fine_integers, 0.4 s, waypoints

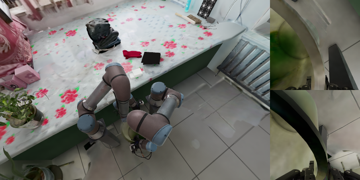R -198 75 -167, 45 42 -79, -79 60 -13, 25. L 18 -119 -162, -34 -18 -92, 78 -60 -17, 26. Camera -400 35 1016, 51 -18 -84, -45 -89 -8
-19772,7476,-16695,-11570,22067,2315,2544,1758,-11852,-16227,27378,14069,-6161,2601

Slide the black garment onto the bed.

-20991,8156,-37090,-11421,22054,2262,39,63,-11096,-36825,27475,13945,-6150,1
